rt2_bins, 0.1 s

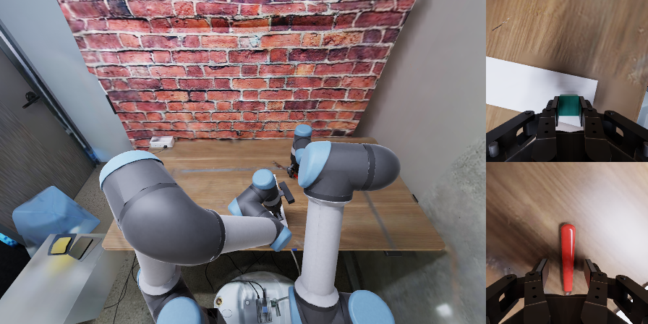R 669 -211 22, 0 0 -100, -67 74 0, 45. L 393 -74 62, 7 -25 -96, -97 -26 0, 23. Camera -92 64 895, 70 0 -71, -3 -100 -3

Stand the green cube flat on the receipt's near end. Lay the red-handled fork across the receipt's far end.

0 128 128 128 128 128 128 243 128 128 128 128 128 128 254
